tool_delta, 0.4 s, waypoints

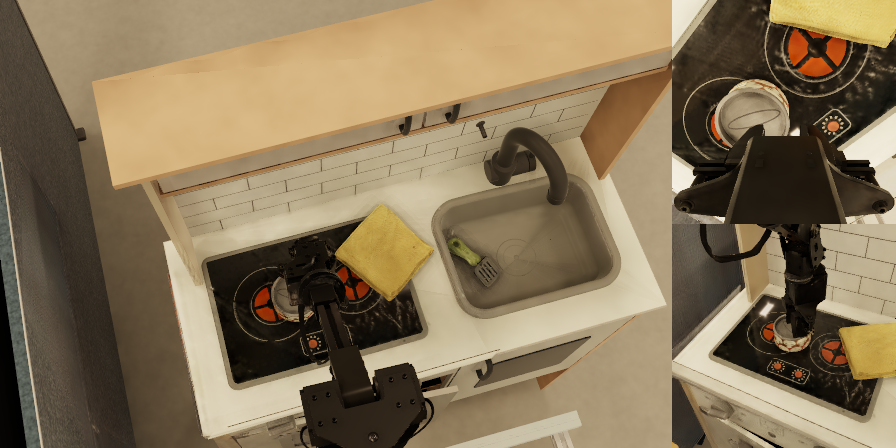R -30 1059 312, -2 100 2, 87 2 -49, 28. Camera 1123, 0 93 36, 100 0 0

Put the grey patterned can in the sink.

R497500503498498499499
